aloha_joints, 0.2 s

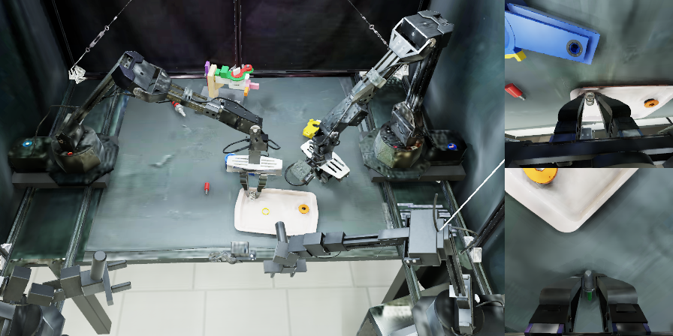R joints 19 0 51 -2 41 -16, -74 -245 18, 3 -4 -100, 79 62 0, 9. L joints -7 43 -18 -15 66 -86, -121 -38 21, -26 2 -97, -10 -99 0, 17. Camera -883 -16 1017, 65 -2 -76, -2 -100 0
[-0.123, 0.743, -0.315, -0.270, 1.148, -1.495, 0.28, 0.332, -0.005, 0.891, -0.036, 0.710, -0.288, 0.14]

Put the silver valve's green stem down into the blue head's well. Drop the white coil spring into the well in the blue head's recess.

[-0.123, 0.743, -0.315, -0.270, 1.148, -1.492, 0.15, 0.334, -0.005, 0.891, -0.039, 0.710, -0.285, 0.00]
